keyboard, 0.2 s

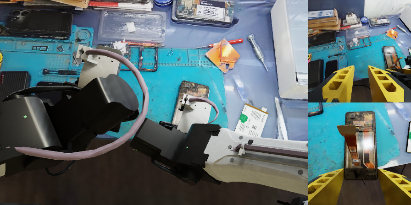R 102 675 187, 12 87 48, 97 0 -24, 69. L -63 533 237, 17 69 71, 97 1 -24, 28. Camera 702, 4 93 37, 100 -5 0

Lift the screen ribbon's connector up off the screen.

R> f1 x10
